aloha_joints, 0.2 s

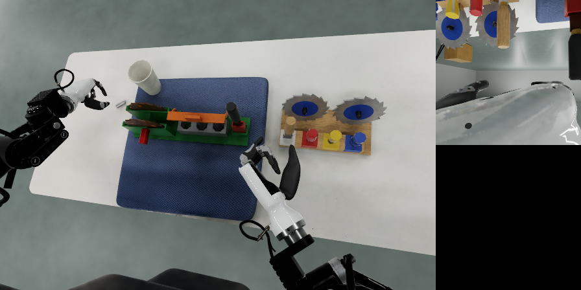R joints 14 -39 31 132 127 31 8, 360 -133 242, 88 -18 -44, 20 98 -1, 54, tips -36 109 225, -28 177 203, -40 120 159, -60 125 150, -80 130 142. L joints -56 45 -5 -60 74 -5 25, 508 419 70, 22 -32 -92, 89 45 6, 26, tips 36 124 223, 32 167 208, 41 123 159, 61 128 151, 82 135 145. Camera 228 -136 745, 22 23 -95, 14 -97 -20
[-0.976, 0.784, -0.092, -1.051, 1.294, -0.079, 0.432, 0.28, 0.036, 0.124, 0.223, 0.032, 0.167, 0.208, 0.041, 0.123, 0.159, 0.061, 0.128, 0.151, 0.082, 0.135, 0.145, 0.245, -0.676, 0.536, 2.299, 2.212, 0.546, 0.142, 0.56, -0.036, 0.109, 0.225, -0.028, 0.177, 0.203, -0.040, 0.120, 0.159, -0.060, 0.125, 0.150, -0.080, 0.130, 0.142]

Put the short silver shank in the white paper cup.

[-0.964, 0.761, -0.098, -1.022, 1.275, -0.075, 0.449, 0.33, 0.036, 0.124, 0.223, 0.032, 0.166, 0.208, 0.041, 0.123, 0.159, 0.061, 0.128, 0.151, 0.082, 0.135, 0.145, 0.245, -0.676, 0.536, 2.299, 2.212, 0.546, 0.142, 0.62, -0.036, 0.109, 0.224, -0.028, 0.177, 0.203, -0.040, 0.120, 0.159, -0.060, 0.125, 0.150, -0.080, 0.130, 0.142]
